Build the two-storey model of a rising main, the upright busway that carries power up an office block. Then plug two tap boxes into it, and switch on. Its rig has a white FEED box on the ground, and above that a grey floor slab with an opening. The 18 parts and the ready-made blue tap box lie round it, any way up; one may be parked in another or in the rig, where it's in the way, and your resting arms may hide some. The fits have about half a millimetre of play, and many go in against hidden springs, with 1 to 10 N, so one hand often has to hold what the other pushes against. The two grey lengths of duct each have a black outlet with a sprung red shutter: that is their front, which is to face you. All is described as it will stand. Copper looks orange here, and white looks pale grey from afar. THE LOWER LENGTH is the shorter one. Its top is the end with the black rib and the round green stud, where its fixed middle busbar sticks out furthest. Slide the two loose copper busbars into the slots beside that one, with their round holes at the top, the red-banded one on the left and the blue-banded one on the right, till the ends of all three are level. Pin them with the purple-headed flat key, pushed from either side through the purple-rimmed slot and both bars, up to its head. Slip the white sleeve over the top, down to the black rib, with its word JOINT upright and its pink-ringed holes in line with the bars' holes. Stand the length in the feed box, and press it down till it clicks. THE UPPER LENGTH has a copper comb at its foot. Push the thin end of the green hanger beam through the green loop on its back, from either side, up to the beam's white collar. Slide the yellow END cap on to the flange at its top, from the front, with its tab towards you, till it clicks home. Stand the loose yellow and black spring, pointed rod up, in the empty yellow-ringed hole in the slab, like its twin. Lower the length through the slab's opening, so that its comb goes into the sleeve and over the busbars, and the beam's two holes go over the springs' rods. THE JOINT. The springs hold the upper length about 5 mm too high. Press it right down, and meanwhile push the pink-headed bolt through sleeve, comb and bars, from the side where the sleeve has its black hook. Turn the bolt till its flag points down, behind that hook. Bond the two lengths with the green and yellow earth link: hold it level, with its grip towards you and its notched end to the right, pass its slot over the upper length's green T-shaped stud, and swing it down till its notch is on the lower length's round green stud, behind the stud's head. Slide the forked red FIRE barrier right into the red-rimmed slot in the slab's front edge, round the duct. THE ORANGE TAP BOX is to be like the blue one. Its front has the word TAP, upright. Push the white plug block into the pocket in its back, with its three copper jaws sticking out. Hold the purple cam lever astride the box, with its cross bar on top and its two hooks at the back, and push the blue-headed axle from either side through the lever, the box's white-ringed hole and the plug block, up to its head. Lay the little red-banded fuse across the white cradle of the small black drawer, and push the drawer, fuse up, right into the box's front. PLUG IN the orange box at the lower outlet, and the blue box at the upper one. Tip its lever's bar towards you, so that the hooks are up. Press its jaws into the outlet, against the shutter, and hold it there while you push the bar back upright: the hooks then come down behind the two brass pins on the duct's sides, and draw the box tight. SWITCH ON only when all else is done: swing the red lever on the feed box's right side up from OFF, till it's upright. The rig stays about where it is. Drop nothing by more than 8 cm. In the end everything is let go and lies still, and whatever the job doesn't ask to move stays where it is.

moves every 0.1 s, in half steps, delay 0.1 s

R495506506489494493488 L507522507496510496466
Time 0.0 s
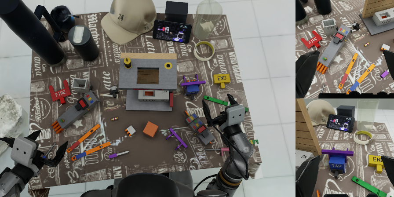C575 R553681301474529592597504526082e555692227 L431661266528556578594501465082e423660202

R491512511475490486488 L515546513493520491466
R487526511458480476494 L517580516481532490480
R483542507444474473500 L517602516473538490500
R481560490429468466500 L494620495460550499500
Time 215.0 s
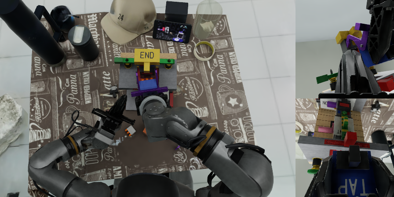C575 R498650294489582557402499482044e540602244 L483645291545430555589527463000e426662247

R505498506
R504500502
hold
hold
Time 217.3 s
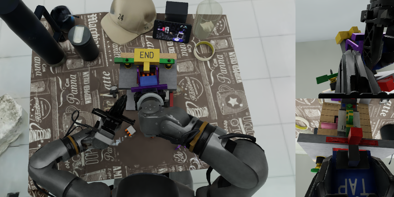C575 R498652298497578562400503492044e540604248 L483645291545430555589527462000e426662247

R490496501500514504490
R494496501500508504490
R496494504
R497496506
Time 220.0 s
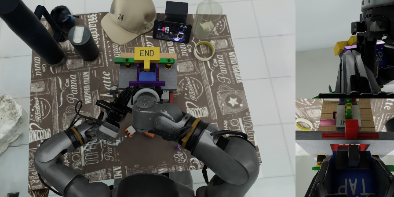C575 R497651301501578563400501501044e537605249 L487639295545425548588531465000e429662252

L501484516
L498484518
R500498500498500500490 L496490518
R500500498494500501490 L494494520498498498500
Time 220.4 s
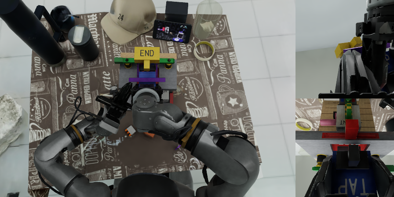C575 R497651301501578563400501501044e537605249 L487636297546425548588532464000e430661254

R498502496490500501490 L492496519498496498500
R497504494488500501490 L490498523496494498500
R499504494490498499490 L490498525496492498500
R499504494494498499490 L488500525494492497500
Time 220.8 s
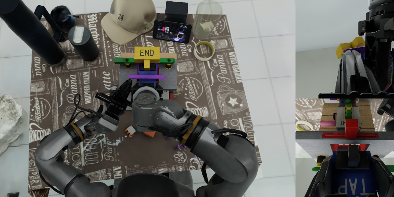C575 R497651301501580560400501501044e536605250 L487636299547425547588531463000e430660254

R499504494 L488500525494492497500
R499504494 L488502523496490498500
R499506494 L488502523496490498500e502508500
R499506494 L488502521496490498500
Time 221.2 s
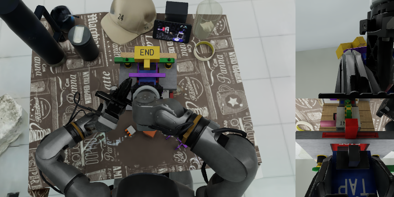C575 R497651301501581559400500501044e536606250 L487635300547425547587531462000e431660255

R498504496 L491500513496492498500
R498504496 L493500509498492500500
R498504496 L493500509498492500500
R498504496 L495500506498494500500
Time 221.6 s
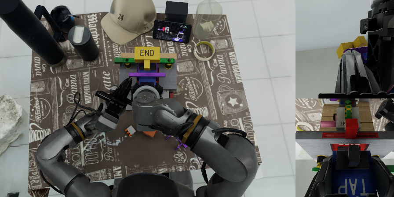C575 R497651301501581559400501501044e536606250 L487635300546425548588531464000e431661254

R498502498 L498498498500498498500
L503496492502502498500
L505496492
L503496494
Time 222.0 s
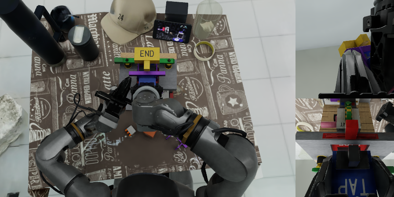C575 R497651301501581558400501501044e536606250 L486636300545426549588531465000e430661254

L500496498
hold
hold
hold
hold
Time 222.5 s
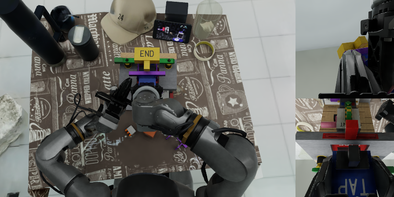C575 R497651301501581558400501501044e536606250 L487635300545425548588531464000e430661254

hold
hold
R498500498500500502514
R498500498502500502514
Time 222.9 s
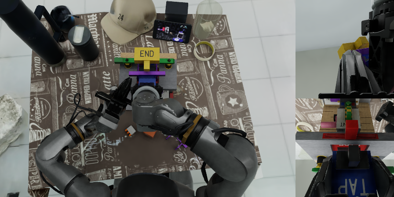C575 R497651301501581558400501500045e536606250 L487635300545425548588531465000e430661254

R500500498502500502512
hold
R499482492 L497510488
R497472484 L492520477
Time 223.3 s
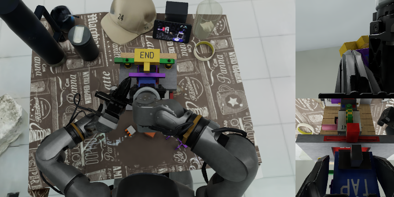C575 R498652300502581558400501501057e537606250 L486635300545425549589530465000e430661254

R498464472496500500514 L489530465509508515540
R499464464492500497513 L490532459520514526540
R498498456486484495507 L494554453534520547540
R497536448481470492500 L501574446543524564525
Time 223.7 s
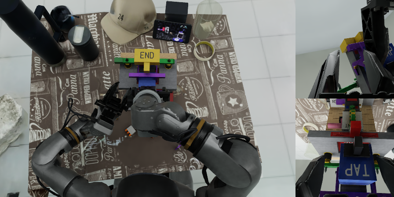C575 R499647296505582556400505501069e537604248 L483641296552426543585540466036e428661251

R499584444475454488500 L495592445551522579512
R508612451474448480500e525530538 L484602454553514583500
R510626457472444479500e517542556 L481610460557510585500e497522486
R503624460471440481500 L479608466559506583500e496522482
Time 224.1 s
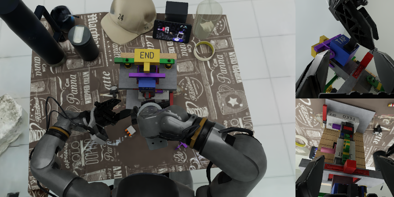C575 R499662287498591541403509475070e541608252 L483657286586451514551582476054e427663248

R501622464470436481500 L478606472563504584500
R503624468468434481500 L478602476565504586500
R500620476468430481500 L478602478567504584500
R500614482467426483500 L478600478569504582500
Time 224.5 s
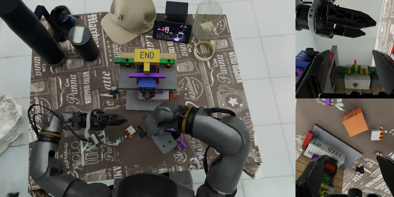C575 R500687280496598517421508440070e539619263 L479676280600497501502600509054e425665244

R499584492477432488500e470590542 L482596478571506580500
R500554504485442493500e478576526 L483592482571508578500
R497520510496464498500 L487582485572512576500
R499502512504482498500 L487576487574514577500
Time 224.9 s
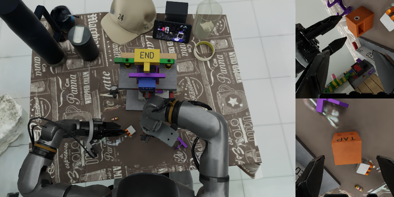C575 R500702276499600499446499416070e534634271 L475693276591541505461582543054e421661236

R497494506504494500500 L489564487572516575500
R496494502 L493552489570516574500
R496494500 L499530494561514564500
R496496500 L501518492551512557500
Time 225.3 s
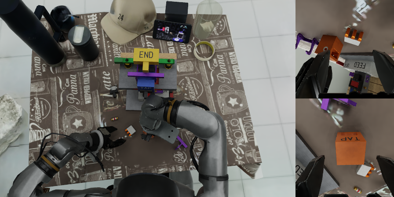C575 R500703277501600499452500412070e533636271 L473707273561575526437526573054e419656229

R496496500 L499510492527506534500
R496496500 L497510488509504517500e500494504
L495510492e500490502
L499508490
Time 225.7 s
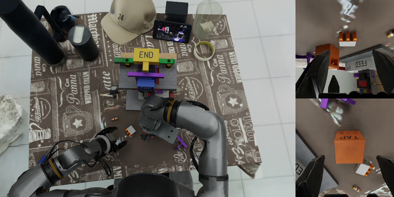C575 R499703277500600499453500412070e533636271 L473707273548579538438500578054e419656229

L499508490
L499506492
L499506494
L498504496
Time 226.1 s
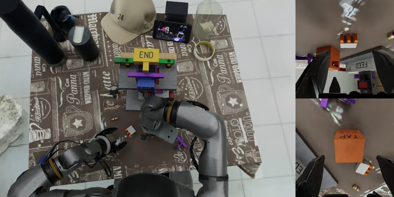C575 R499702277500600500453500412070e533635271 L473708272547580538438500578054e419655229

L498502498
hold
hold
hold
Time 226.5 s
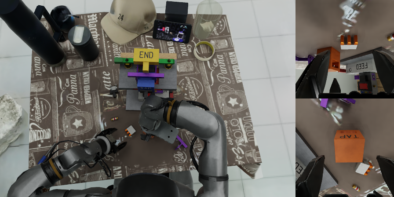C575 R499702277500600500453500412070e533635271 L473708272547580537438500578054e419655229

R502518500500500500490 L509512507500500498490
R502532502500498500489 L515524511500500498490
R502538502500500498494 L513530513500498500494
R502528502 L503524506
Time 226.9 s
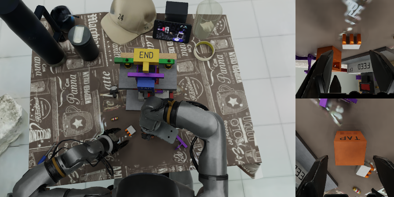C575 R499705277499600500453500412060e533637271 L476710273549579538438501579045e420660231

R502522502 L503520506
R504526498 L505516506e505506514
R504526496 L507516507e505502516
R504522498 L506516503
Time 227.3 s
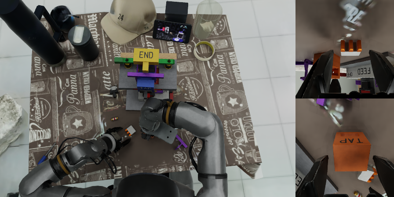C575 R499709278500600500453500412060e532640272 L477713275548579538438500578045e421664233

R504518500 L506516501
R504516500 L506510505
R504514500 L505506506
R506516501 L505508506
